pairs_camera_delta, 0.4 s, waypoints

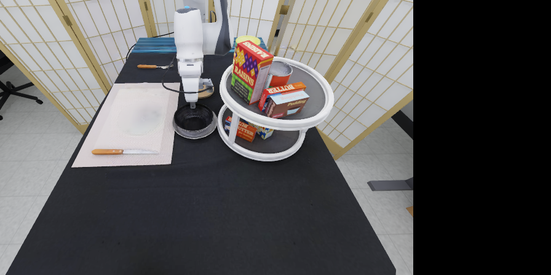R -51 -129 620, 3 87 49, 5 49 -87, 15. Camera 459, 0 -61 -79

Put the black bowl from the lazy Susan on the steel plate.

position x=-9 y=-56 z=-39 rotation rx=-0.1 ry=+0.0 rz=+0.0 grip=+56
